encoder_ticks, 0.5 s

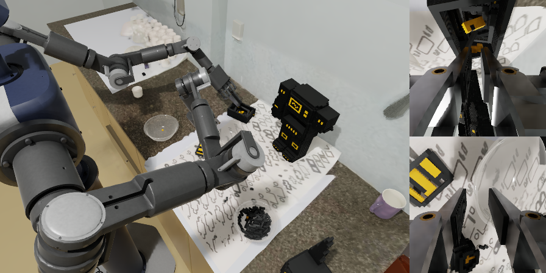R joints -23 93 21 -75 38 94 -23, 552 -41 90, 41 0 -91, 91 -1 41, 25. L joints -142 -105 100 -42 -34 62 -114, 769 66 82, 35 -64 -68, 93 30 20, 10. Camera 83 -656 933, 38 55 -74, 83 -56 0
1783,3102,2284,1194,2486,3120,1785,25,437,854,3185,1565,1667,2757,751,10

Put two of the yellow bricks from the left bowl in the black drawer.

1783,3102,2284,1194,2486,3120,1785,26,406,877,3209,1667,1575,2706,792,6
